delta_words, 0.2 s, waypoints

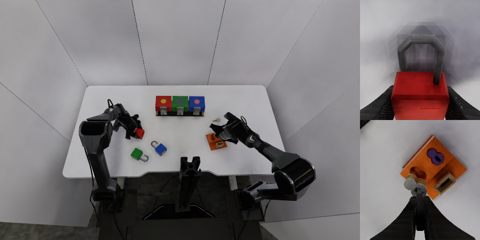R 212 863 416, -8 94 34, 83 25 -50, 7. L -214 980 482, 33 94 -7, 23 -1 97, 48. Camera 1003, 2 86 50, 100 -2 0

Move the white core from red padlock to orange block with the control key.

R left 1 down 24 away 5 tipnear 3 cw 5 tipleft 2 close 7 L left 3 away 1 tipaway 0 open 15
